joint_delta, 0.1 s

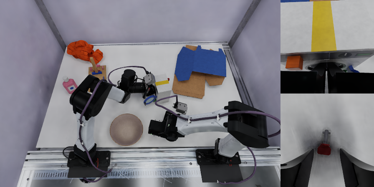R joints 72 94 46 -47 42 95, 154 -104 19, 63 -24 -74, -36 -93 0, 48. L joints -30 118 53 42 50 18, 339 -37 60, 13 -97 -23, -99 -13 0, 0. Camera -137 47 855, 50 1 -86, -1 -100 -2

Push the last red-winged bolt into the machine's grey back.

R499531545426512582499
